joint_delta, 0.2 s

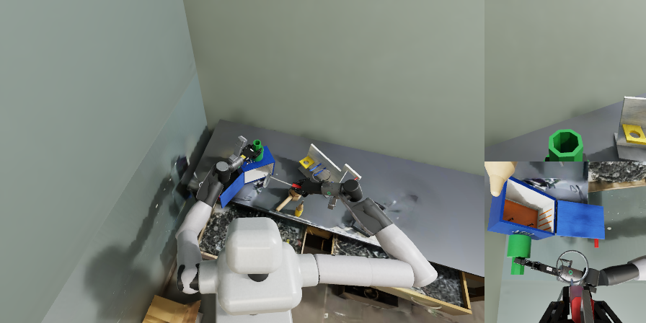R joints 69 99 -69 -119 -109 -23 -44, 378 -210 310, 42 75 -51, -87 49 0, 18. L joints -46 13 40 -74 -34 28 -13, 654 -61 251, 68 -68 -26, -71 -71 -1, 39. Camera -161 42 1340, 56 -2 -83, -6 -100 -2

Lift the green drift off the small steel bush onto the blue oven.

R500500500500500500500482 L509500504508503486497461
